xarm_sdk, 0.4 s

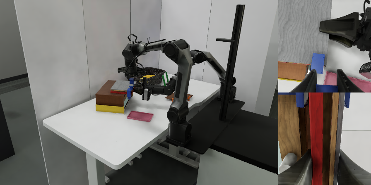R 416 129 123, 86 50 1, -1 -1 100, 26. L 354 206 218, 34 -45 -82, -82 -58 -1, 21. Camera -441 1112 636, 59 -71 -38, -77 -64 1
right.set_servo_cartesian([415.7, 129.3, 122.6, 89.2, 0.1, 120.2])
right.set_gripper_position(220)
left.set_servo_cartesian([354.4, 205.7, 217.6, -179.0, -34.5, -55.2])
left.set_gripper_position(179)

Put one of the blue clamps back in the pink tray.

right.set_servo_cartesian([414.3, 130.0, 120.7, 89.7, -0.2, 120.1])
right.set_gripper_position(0)
left.set_servo_cartesian([326.6, 209.7, 168.9, -180.7, -35.2, -46.2])
left.set_gripper_position(89)
